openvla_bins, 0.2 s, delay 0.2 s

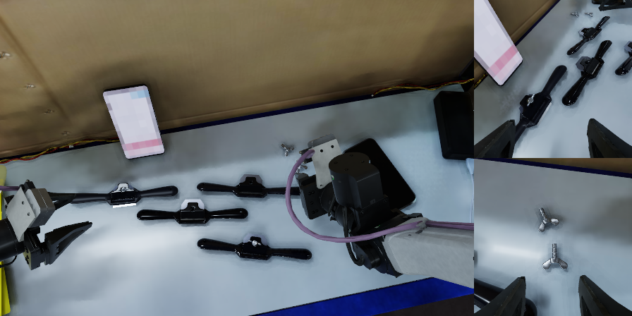R 137 31 753, -29 -35 89, 92 -35 16, 38. L -264 89 650, 74 -29 61, 57 74 -35, 53. Camera 739, 0 -42 -91

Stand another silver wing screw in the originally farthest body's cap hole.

126 125 137 128 127 127 107 128 128 128 128 128 128 149
